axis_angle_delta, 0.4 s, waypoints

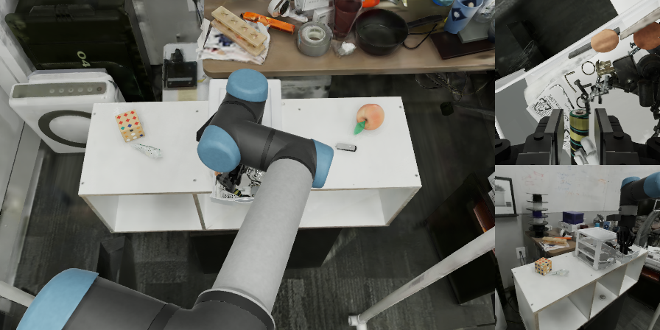R 537 -50 146, -21 12 -97, 83 -50 -25, 21. Camera 108 -77 1053, 46 -1 -89, -2 -100 0

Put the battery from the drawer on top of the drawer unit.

position: -0.3 0.3 -1.5; rotation: 0.97 0.06 -0.25 0.1; gripper: 2.1
